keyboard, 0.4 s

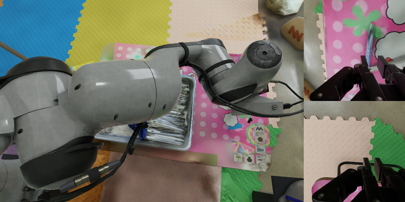R 541 601 304, 0 100 1, -8 1 -100, 16. L 310 677 278, 26 96 12, -96 25 7, 26. Camera 984, -4 93 36, 100 5 0

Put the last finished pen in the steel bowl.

R> d1 w1 L> d3 f10 w1 x1
